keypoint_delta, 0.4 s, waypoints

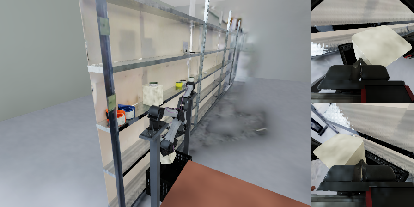R 107 884 1285, -91 39 -15, -5 25 97, 0. L 59 889 1150, -39 53 75, 74 -31 60, 0. Camera 522, 0 35 94, 100 0 0

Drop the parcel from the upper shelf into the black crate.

R493502476502495484501499483 L513504523507490509508494510
